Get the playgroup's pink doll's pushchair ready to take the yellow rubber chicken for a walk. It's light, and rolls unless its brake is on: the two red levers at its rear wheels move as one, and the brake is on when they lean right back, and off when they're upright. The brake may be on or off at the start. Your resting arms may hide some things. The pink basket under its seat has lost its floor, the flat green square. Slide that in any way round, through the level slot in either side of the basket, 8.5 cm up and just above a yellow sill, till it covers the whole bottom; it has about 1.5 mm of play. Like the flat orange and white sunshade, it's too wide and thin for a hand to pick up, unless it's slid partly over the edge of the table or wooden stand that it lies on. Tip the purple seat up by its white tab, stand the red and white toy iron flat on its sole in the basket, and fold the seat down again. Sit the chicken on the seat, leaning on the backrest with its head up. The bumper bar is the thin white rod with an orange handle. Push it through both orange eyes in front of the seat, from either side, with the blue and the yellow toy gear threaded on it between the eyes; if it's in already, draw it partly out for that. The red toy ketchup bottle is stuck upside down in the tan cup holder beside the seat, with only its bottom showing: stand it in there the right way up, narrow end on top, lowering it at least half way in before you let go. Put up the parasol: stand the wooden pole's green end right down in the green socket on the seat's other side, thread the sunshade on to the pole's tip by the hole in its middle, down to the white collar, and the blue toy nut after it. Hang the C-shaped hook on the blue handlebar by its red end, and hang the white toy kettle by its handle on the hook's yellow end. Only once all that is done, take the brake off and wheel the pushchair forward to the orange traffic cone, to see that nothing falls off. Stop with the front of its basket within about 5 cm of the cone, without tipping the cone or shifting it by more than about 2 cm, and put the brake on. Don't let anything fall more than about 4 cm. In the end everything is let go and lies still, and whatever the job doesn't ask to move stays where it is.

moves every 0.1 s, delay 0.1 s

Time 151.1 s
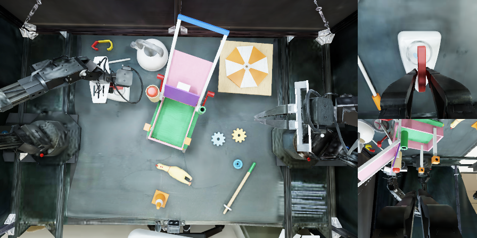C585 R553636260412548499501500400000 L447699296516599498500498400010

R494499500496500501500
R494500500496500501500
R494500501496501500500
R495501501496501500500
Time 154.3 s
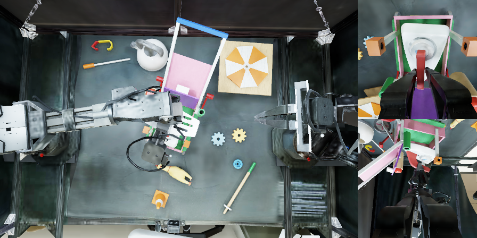C585 R553636260412548499501499400000 L500663256501599486405505531010

R494500500496501501500 L501508499500501506491
R494500500496501501500 L499499499
R494500501496500501500 L496491499
R494500500495500500500 L495489499
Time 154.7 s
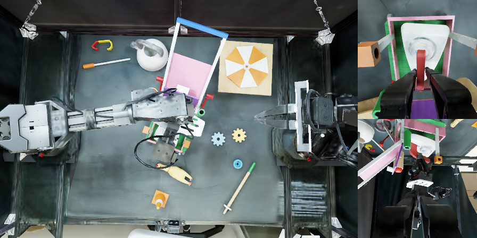C585 R553636260412548499501500400000 L501669256492599485405497532010

R495501500495501500500 L495489499
R494500501496501500500 L496489499
R494500501496501501500 L496489499
R494500501496501501500 L496489499
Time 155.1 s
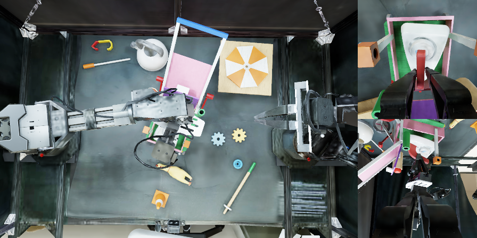C585 R553636260412548499501499400000 L501669256491598485405497532010

R494499501496501501500 L496489499
R494500500496500500500 L497489499
R494500500496500501500 L496489499
R494500501496501501500 L497489500
R495499501496501501500 L497489499
R494500500496501500500 L497489500
R494500501496501500500 L497489500
R494500500496500500500 L497489499
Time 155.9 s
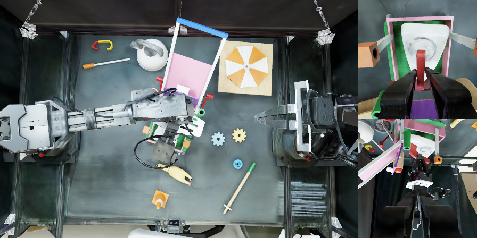C585 R553636260412548499500500400000 L501669256491598485405496532010

R494499500496500501500 L497489499
R494499500496500501500 L497488500
R494499500496500501500 L497489499
R494499501496501501500 L497490499
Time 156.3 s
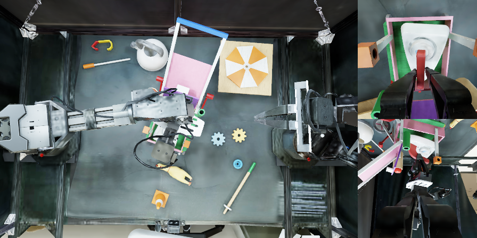C585 R553636260412548499501499400000 L501669256491598485405496532010

R494499501496501501500 L497489499
R494499501496501501500 L498488499
R494500501496500501500 L497490500
R494500501496501500500 L498490499
R494500501496501500500 L497490499
R494500501496501500500 L498490499
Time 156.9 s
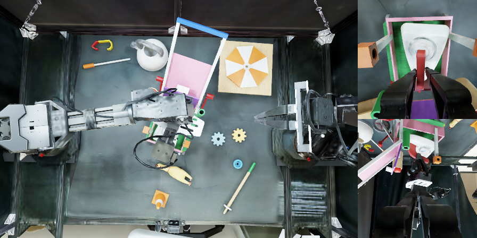C585 R553636260412548499501499400000 L501669256491598485405496532010

R494500500496500501500 L497490499
R494499500496500501500 L498490499
R494499500496500501500 L498489499
R494500501496501501500 L498490499
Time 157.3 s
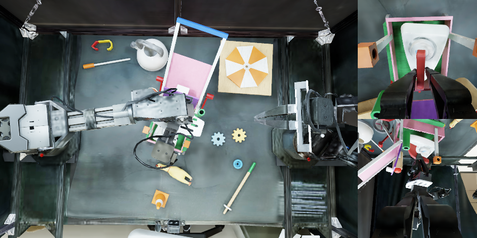C585 R553636259412548499501499400000 L501669256491598485405496532010

R494500501496501500500 L498490499
R494500501496501500500 L494486495501501490491
R494500501496501501500 L491483492502502482491
R494499500496500501500 L490488491502502481491
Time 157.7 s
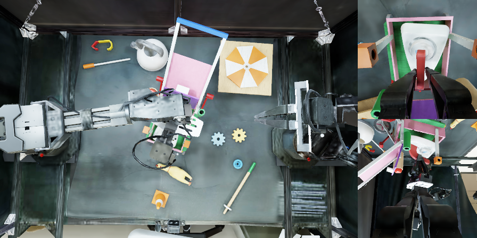C585 R553636260412548499501500400000 L500668256496599486406501533010

R494499500496500501500 L492498492502502485491
R494500501496501501500 L495514495501501493491
R494500500496500501500 L496523497
R494500501496501501500 L497523498
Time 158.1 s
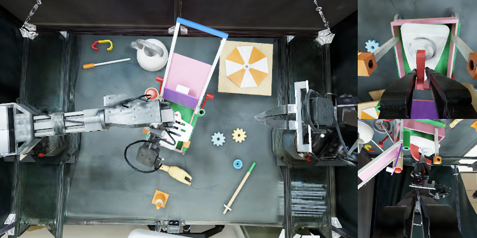C585 R553636260412548499501499400000 L498670254511599487407515535010

R494500500496500500500 L497519499
R494500500496500500500 L497513498
R495500501496501500500 L496508499
R494501501496501500500 L496507499500501502525
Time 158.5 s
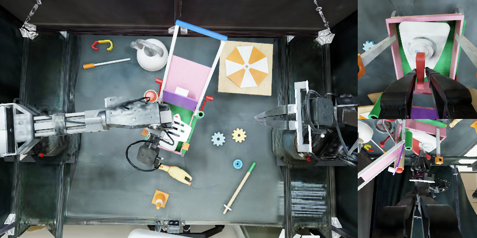C585 R553636259412548499501499400000 L499674254513598487408516535010

R494499501496501501500 L496507499500500503525
R494499500496501501500 L496506499499500503519
R494499500496500501500 L497503498
R494500500496500501500 L497502498
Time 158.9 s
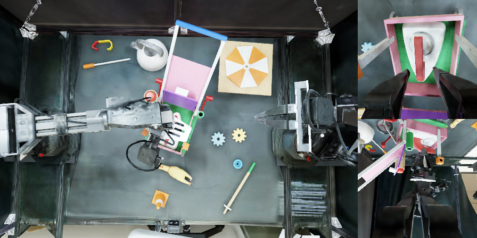C585 R553636260412548499501500400000 L498675254511598487408515535034

R494500500495500501500 L497502499
R494500500496500500500 L497502500
R495500501496501500500 L498499501500500500500
R495500501496501500500 L499497501500500499500
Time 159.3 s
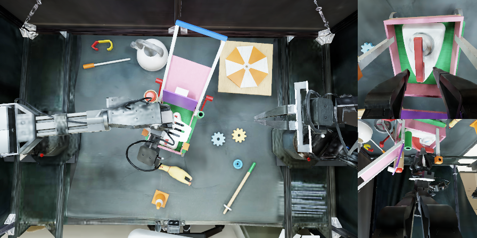C585 R553636259412548499501499400000 L498675254511598487408515535034

R494500501496501501500 L499497501
R494499501496501501500 L498498501
R494499501496501501500 L499497501
R494499501496501501500 L499497500
R494499501496501501500 L498498500
R494499501496501501500 L499498501
R494500501496501501500 L499497500
R494500501496501501500 L498497501
R494500501496501500500 L499497501
R495500500496500500500 L498497500
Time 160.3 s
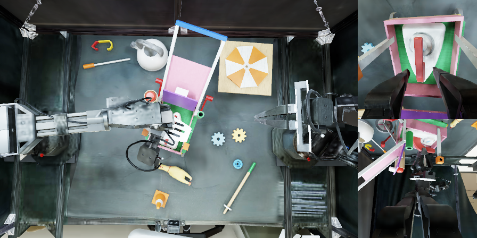C585 R553636260412548499501500400000 L498675254511598487408515536034

R494500499496500501500 L498498500
R494500500496500501500 L498498500
R494499501495501501500 L499497501
R494500501495501500500 L499497501
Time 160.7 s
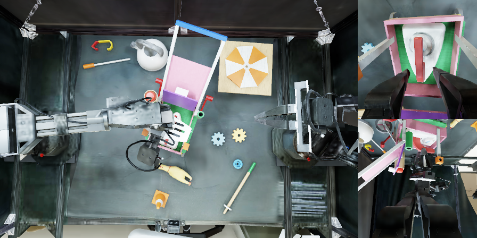C585 R553636260412548499501500400000 L498675254511598487408515536034

R494500500496501500500 L499497500
R494500501496501500500 L499497500
R494499500496500501500 L499497501
R494499500496500501500 L498498501
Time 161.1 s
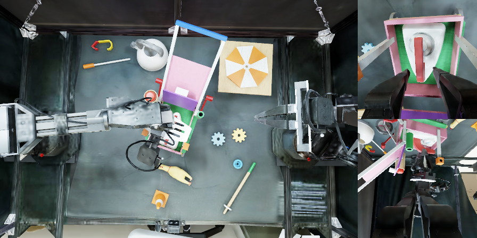C585 R553636260413548499501499400000 L498675254511598487408515536034

R494499500496500501500 L499498500
R494500500496500501500 L499498500
R494499501496501501500 L499498500
R494500501496501501500
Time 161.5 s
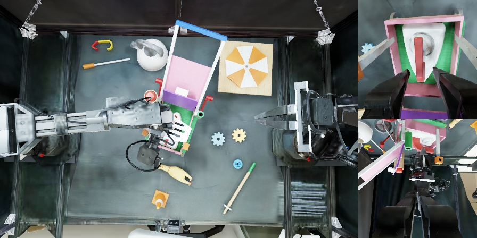C585 R553636259412548499501499400000 L498675254512598487408516536034

R494500501496501500500 L499498500
R495500501496501500500
R494499500496501501500
R494500500496500501500 L499499500
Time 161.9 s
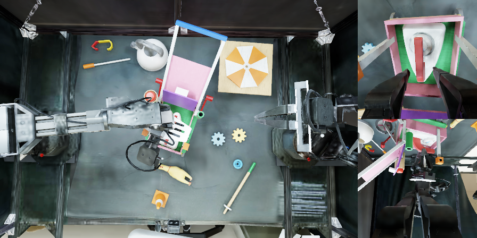C585 R553636260412548499501500400000 L498675253512598487408516536034

R494500500496500501500 L499499500
R495500500496501501500
R495500500496501500500
R495500501496500500500
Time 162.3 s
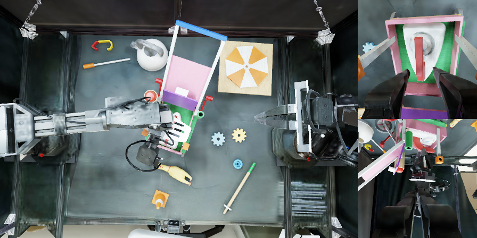C585 R553636260412548499501500400000 L498674253512598487408516536034

R494500500496500501500
R494499500496500501500
R494500501496501501500
R494500501496501501500
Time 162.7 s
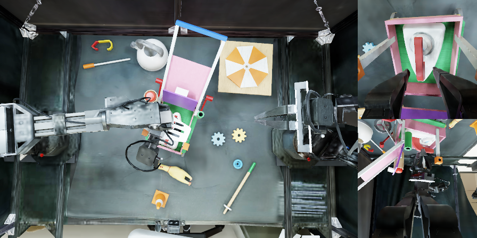C585 R553636259412548498501499400000 L498674253512598487408516536034

R494500501496501500500
R494500501496501500500
R494500501496501501500
R494499500496501501500
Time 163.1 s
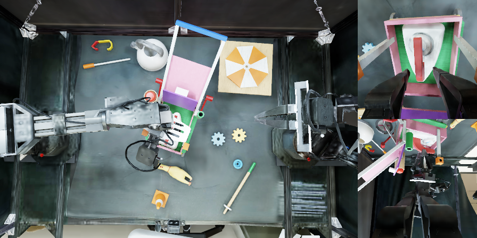C585 R553636260412548499501500400000 L498674253512598487408516536034

R494500500496500501500
R494500500495500500500
R494500500496500500500
R494499500496501501500
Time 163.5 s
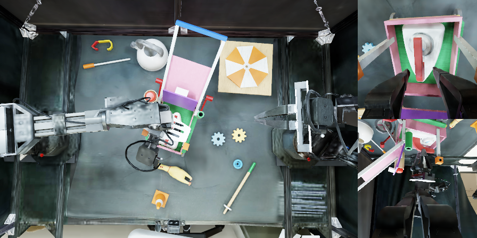C585 R553636259412548499501499400000 L498674253512598487408516536034

R494500501496501501500
R494499501496501501500
R494500500496500500500
R494500500496500501500
